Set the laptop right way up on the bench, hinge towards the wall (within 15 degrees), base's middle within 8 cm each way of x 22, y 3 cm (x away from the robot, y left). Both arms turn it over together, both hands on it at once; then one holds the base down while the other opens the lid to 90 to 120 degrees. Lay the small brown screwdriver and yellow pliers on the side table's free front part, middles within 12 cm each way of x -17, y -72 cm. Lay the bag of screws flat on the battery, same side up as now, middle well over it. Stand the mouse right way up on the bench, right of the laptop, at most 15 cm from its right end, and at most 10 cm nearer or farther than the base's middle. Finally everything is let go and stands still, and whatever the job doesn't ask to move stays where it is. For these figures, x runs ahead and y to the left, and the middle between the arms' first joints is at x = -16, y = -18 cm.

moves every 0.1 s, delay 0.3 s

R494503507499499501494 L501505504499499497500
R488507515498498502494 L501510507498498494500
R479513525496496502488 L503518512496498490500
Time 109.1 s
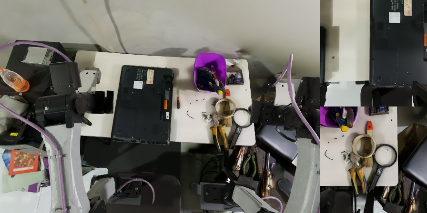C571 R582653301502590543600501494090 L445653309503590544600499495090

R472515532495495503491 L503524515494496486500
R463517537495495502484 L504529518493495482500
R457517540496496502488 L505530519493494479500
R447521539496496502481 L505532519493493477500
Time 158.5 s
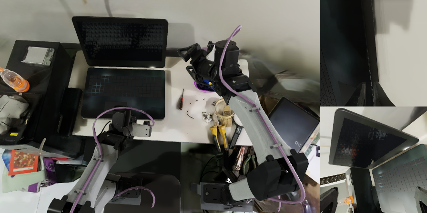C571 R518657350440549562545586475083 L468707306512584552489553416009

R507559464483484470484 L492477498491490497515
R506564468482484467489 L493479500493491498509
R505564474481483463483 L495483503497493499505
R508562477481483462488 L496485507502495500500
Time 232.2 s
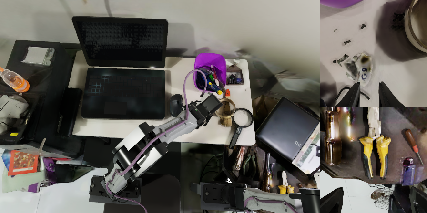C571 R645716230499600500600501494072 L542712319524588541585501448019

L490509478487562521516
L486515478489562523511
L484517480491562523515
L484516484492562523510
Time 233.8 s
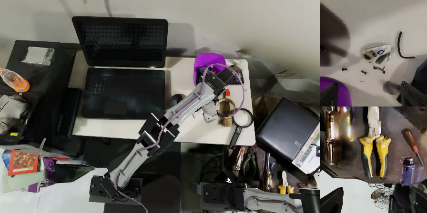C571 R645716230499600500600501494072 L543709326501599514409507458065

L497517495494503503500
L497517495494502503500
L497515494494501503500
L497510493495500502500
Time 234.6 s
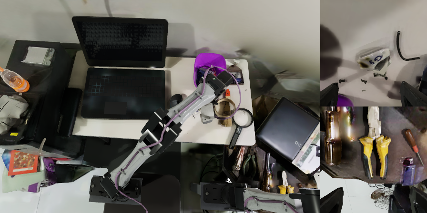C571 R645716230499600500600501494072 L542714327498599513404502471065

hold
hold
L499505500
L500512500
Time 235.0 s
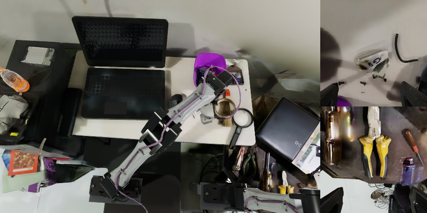C571 R645716230499600500600501494072 L542714326498599511404502471065

L500517500
L502518501
L503513503
L505507504502499497500
L506503506503499496500
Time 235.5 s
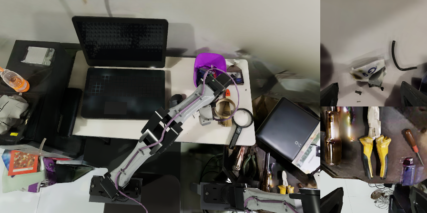C571 R645716230499600500600501494072 L541718325496600509404499471065

L505504504502499497500
L503506503
L503506503
L504507503
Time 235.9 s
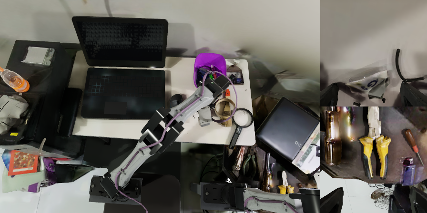C571 R645716230499600500600501494072 L541722325497599510404500471065

L504509502
L504509502
L503509502
L502509502
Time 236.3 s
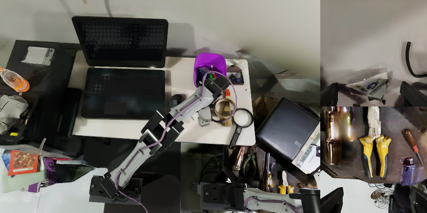C571 R645716230499600500600501494072 L541722325497599510404500471065

L502509502
L502508502
L503508502
L502508501
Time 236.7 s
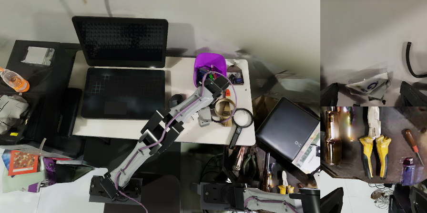C571 R645716230499600500600501494072 L541722325498599510404501471065

L501508501
L499508500
L499508499
L499508498
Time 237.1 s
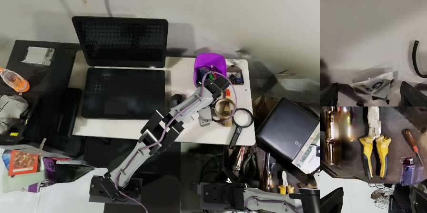C571 R645716230499600500600501494072 L542722326499599511404503471065

L499508499
L499508499
L499508499
L499508499
L499507499
L499508499499500501495
L499508499499500501495
L498507499499500501492
L498507499499500502492
L498507498499500502492
L498507498499500502492
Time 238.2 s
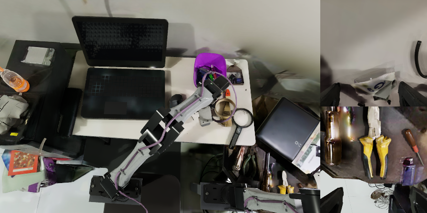C571 R645716230499600500600501494072 L543722326500599512404503471060

L498507499499500501492
L497505499499500501492
L498506498499500501492
L498505498499500501492
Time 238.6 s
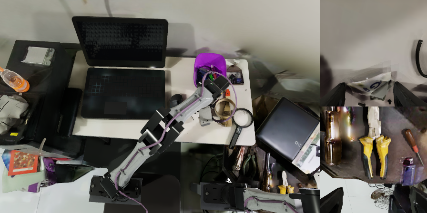C571 R645716230499600500600501494072 L543722326500599512404503471049

L498506498499500502492
L497506497499500502495
L497506498499500501495
L497505499499499501506
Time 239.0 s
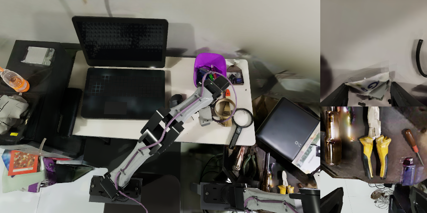C571 R645716230499600500600501494072 L543722326500599512404504471044

L497506498
L497506497
L497506498
L497506498
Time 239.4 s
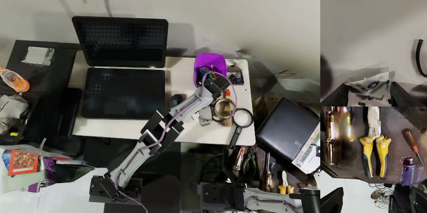C571 R645716230499600500600501494072 L543722326500599512404504471044

L497506498
L497505497
L497505498
L497506498
L497506498
L497506498
L497506497
L497506497
L498502498
L498499499
L498495499
L499492499
L498488498
L497485497
L497482496
L496480495
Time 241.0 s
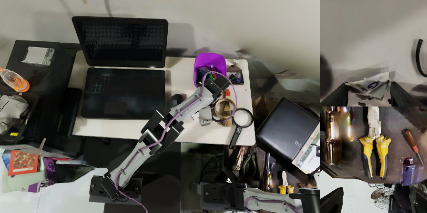C571 R645716230499600500600501494072 L543722326500599512404503471044

L496480495
L496480495
L496480495
L496480495
L496481495
L496480495
L496481496
L498481497
L502482501
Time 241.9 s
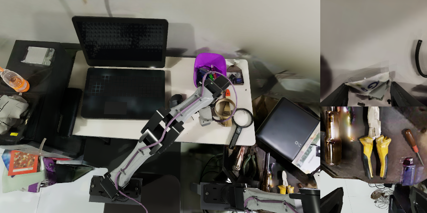C571 R645716230499600500600501494072 L542722326499599512405503470044

L506483504503501497500
L508485506504500496500
L507490506503500496500
L504497504
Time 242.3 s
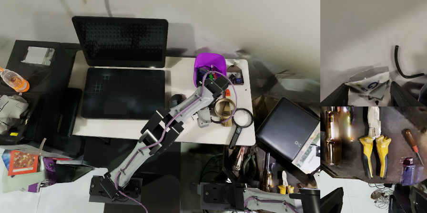C571 R645716230499600500600501494072 L540721323495600508405498470044

L502502503
L502504503
L501504502
L500503501
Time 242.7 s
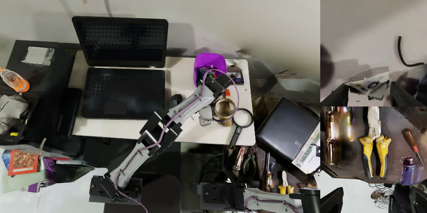C571 R645716230499600500600501494072 L541717324498599510405501470044

L499504500
L499504500
L499504499
L499503499
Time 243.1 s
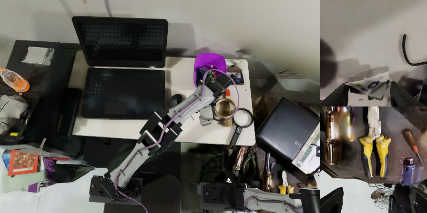C571 R645716230499600500600501494072 L542717325499599511405503470044

L498503499
L498503499
L496498496
L493493494499500502500
L485481489499499503500
L479466485500498502500
L463456481501494501500
L451451481502491500500
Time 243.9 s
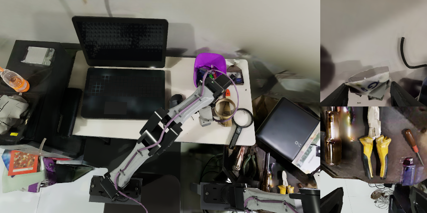C571 R645716230499600500600501494072 L541717324499599510405502470044

L437463486502487500500
L429478495502484500500
L423492501502481500500
L424497503502480500500
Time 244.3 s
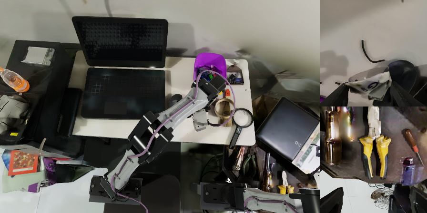C571 R645716230499600500600501494072 L530706316496600508406499466044

L427496506503479500500
L429494508504478499500
L428495508504477499500
L426497506503476500500
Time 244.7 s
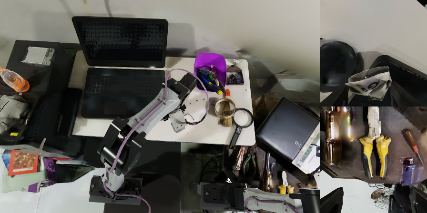C571 R645716230499600500600501494072 L504703313493600505415497448044

L426498508503475501500
L426499509502474501500
L426499512502473501500
L425499513502472501500
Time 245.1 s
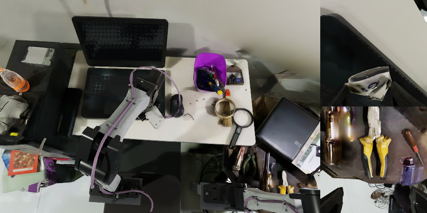C571 R645716230499600500600501494072 L479702314493600505431499427044

L425499512501473501500
L425500510501473502500
L426501509500474502500
L426503507499475501500
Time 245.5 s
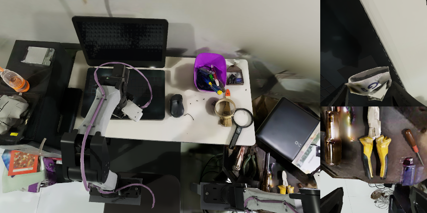C571 R645716230499600500600501494072 L457702316492600504454499411044

L424506507499476502500
L424507507498477502500
L432509508498480502500
L438510509498483502500
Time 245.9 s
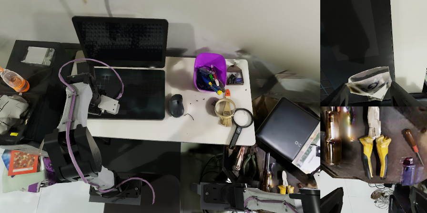C571 R645716230499600500600501494072 L428702318490600502487501401044

L454510505497488502500
L466509503497491502500
L482507500497495501500
L491505498497497501500
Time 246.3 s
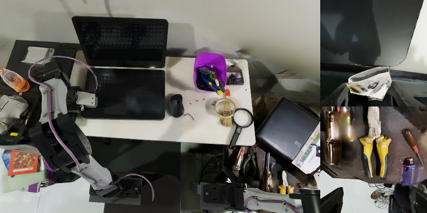C571 R645716230499600500600501494072 L406704321489599501510502400044

L495504497497499501500
L496503497497499501500
L496503497497499501500
L496503497497499501500
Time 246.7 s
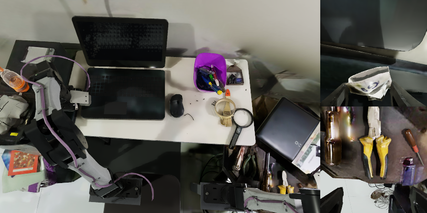C571 R645716230499600500600501494072 L400705322488599500514502401044

L496503498
L497503499
L498501499
hold
hold
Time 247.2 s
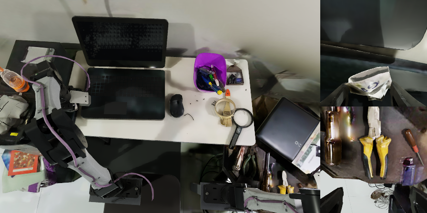C571 R645716230499600500600501494072 L399706321488599498515500401044

hold
hold
L493501502
L486502504
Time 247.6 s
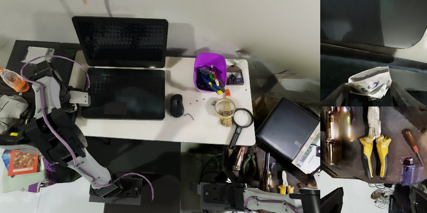C571 R645716230499600500600501494072 L399706321487599497515499401044

L478511505
L474520503
L483526501
L491527503501503500500
L498520505502504500500
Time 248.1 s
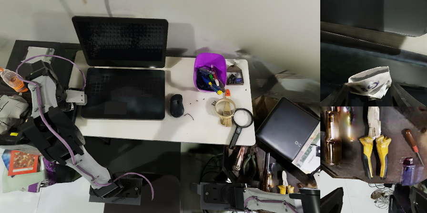C571 R645716230499600500600501494072 L395707322487599497518500402044

L500516504502503500500
L501513504501503500500
L501512503
L501511502
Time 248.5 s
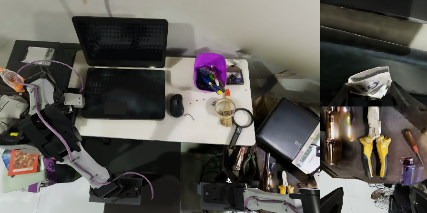C571 R645716230499600500600501494072 L390714321488599496518498402044

L501512502
L501512502
L501512502
L501512501
L502512501
L502512501
L502512501
L502512501
L502512501
L502512501
L502512501
L502512501
L502512501
L502512501
L502508501
L501504501
L501504501500502500522
L501504501500502500522
L501504503501502500514
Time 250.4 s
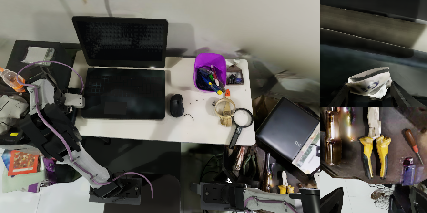C571 R645716230499600500600501494072 L390715321488599496518499402044

L499505506
L499505506
L499505506
L499495506
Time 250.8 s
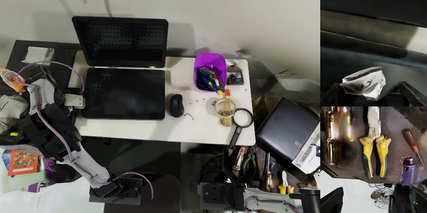C571 R645716230499600500600501494072 L391714320489599495517496402065

L499485507
L508465503
L516444500
L529433491502498499500
L542426482501495498500
L543435478501493496500
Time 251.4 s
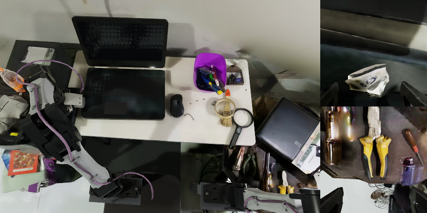C571 R645716230499600500600501494072 L391712321489599496516498401065

L539450478500492494500
L525469482499493494500
L516480486499495496500
L510483490500496497500
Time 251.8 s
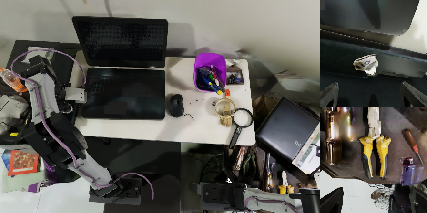C571 R645716230499600500600501494072 L400696320489599499517501402065

L508483493501497498500
L508483493
L507483494
L506484495
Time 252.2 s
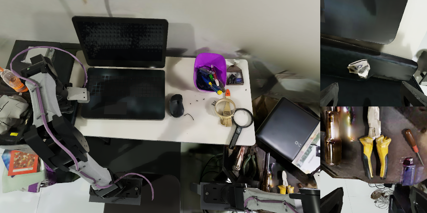C571 R645716230499600500600501494072 L404694318492600497521498402065

L504488497
L502494498
hold
L500502501
